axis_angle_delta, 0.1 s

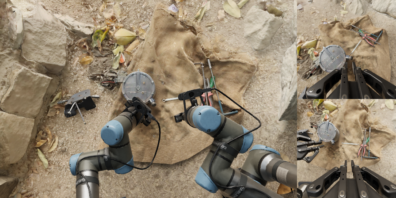R 381 -137 300, 14 0 -99, 0 -100 0, 17. L 455 22 201, 26 -46 -85, -86 -51 2, 20. Camera 352 33 1439, 11 -3 -99, -25 -97 0

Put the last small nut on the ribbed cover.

right position: 0.0 0.0 0.0; rotation: -0.73 0.68 0.08 0.1; gripper: 1.7
left position: -0.1 0.5 -1.9; rotation: -0.75 -0.20 0.63 1.6; gripper: 2.0
